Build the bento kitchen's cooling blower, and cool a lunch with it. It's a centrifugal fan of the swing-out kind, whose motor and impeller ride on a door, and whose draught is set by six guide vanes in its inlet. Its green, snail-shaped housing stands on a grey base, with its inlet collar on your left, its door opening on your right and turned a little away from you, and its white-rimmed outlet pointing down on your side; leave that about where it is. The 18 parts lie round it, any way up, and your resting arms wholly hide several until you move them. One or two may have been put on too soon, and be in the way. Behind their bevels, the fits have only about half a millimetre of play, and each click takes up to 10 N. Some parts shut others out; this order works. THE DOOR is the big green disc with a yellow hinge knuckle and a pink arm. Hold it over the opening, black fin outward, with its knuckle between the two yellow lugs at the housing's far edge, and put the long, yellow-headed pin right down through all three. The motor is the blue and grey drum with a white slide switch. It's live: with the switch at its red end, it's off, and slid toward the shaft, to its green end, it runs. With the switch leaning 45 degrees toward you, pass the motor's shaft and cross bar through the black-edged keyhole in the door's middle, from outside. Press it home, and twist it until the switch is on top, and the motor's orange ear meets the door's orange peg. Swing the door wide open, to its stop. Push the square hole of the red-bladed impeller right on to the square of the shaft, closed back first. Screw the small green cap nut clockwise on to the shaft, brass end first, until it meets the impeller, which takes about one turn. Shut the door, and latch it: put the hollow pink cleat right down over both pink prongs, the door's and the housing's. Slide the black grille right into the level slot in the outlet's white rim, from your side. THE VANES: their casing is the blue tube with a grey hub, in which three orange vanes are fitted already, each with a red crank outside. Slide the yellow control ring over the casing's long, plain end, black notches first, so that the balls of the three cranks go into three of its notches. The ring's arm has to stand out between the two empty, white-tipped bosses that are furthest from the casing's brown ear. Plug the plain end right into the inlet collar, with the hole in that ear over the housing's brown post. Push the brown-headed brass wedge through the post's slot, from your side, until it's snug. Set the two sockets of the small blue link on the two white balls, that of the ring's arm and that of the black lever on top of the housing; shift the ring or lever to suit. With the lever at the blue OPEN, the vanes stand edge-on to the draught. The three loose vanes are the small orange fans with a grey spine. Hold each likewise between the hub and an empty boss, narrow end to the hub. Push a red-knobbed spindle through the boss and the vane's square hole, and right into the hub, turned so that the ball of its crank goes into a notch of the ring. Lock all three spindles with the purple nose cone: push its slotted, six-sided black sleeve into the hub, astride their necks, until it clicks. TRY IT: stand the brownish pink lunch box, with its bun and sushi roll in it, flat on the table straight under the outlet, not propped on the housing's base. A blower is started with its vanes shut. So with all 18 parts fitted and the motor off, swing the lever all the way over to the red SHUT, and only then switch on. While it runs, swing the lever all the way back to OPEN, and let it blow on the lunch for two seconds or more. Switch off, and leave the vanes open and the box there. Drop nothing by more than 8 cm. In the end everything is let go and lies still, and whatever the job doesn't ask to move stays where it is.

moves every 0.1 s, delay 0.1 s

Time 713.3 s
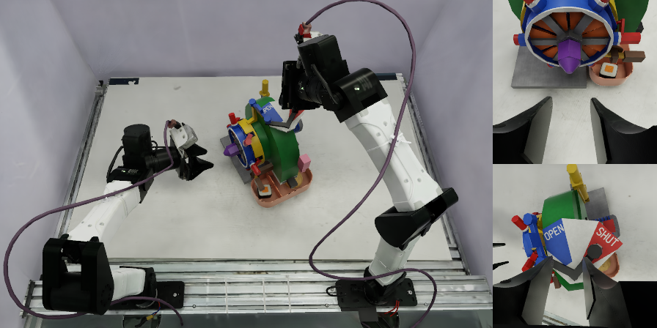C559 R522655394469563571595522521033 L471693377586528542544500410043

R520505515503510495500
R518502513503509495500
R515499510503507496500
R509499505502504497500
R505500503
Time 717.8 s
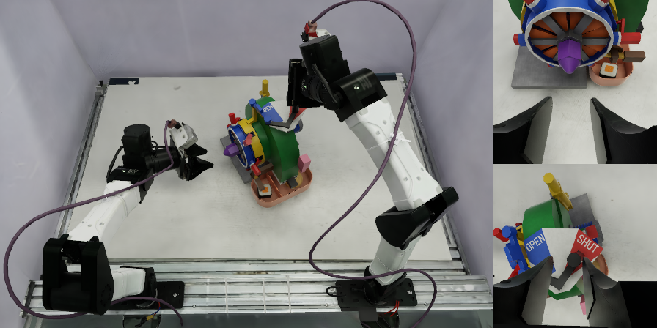C559 R527656397479563575598517514033 L471693377586528542544500410043

hold
hold
hold
hold
hold
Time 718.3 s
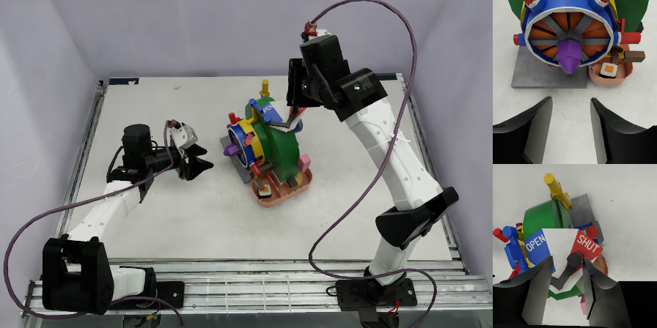C559 R527656397478562575598517514033 L471693377586528542544500410043

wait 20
R500504502501501501500
R500508504
R502514504
R504517503501502500500
R505509500502502501494
R505499499503502502494
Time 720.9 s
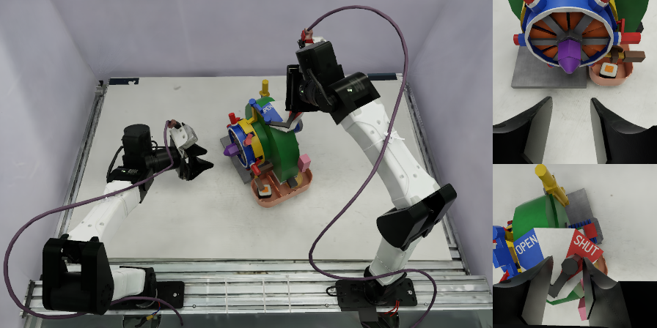C559 R527663398480566573598515513033 L471693377586528542544500410043

R498491500504502503495
R491490502504502502500
R483492502503502502500
R475492503503502503500
R469497499501501503500
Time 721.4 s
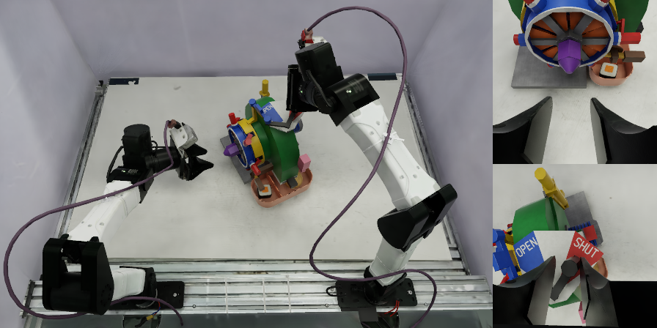C559 R526662399481564575598515512028 L471693377586528542544500410043

R467500495500500503500
R471500492499499504500
R474500488498498504500
R477501486498498504500
R479502486498498504500
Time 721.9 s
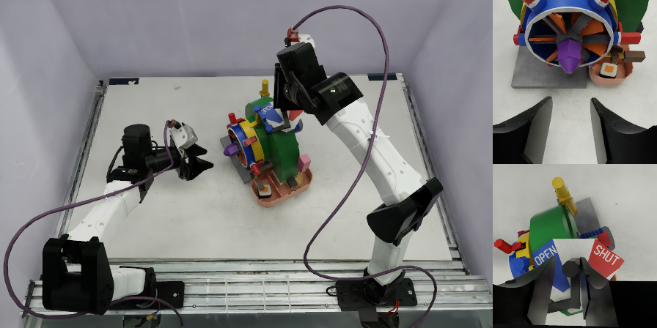C559 R519661400483562577598514511028 L471693377586528542544500410043

R480502487498498503500
R481502487497498503500
R482503487497498503500
R483503487497498503500
R484503487498498503500
